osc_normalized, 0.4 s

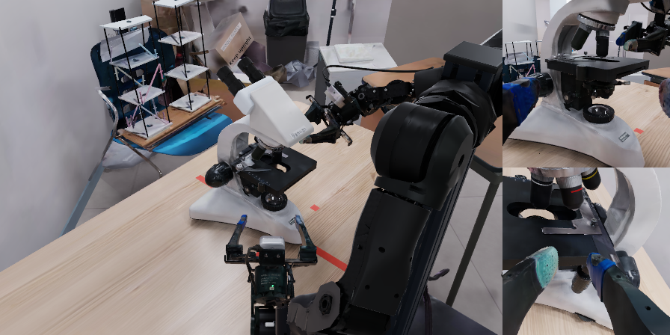R 344 -93 213, 34 92 -22, 92 -27 29, 26. L 235 144 187, 61 -71 36, -76 -65 1, 93. Camera -135 617 768, 53 -59 -61, -75 -66 0

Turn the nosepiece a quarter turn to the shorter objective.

[0.000, 0.061, 0.071, 0.021, -0.091, 0.073, 0.42, -0.004, -0.009, -0.005, -0.004, 0.008, -0.013, -1.00]
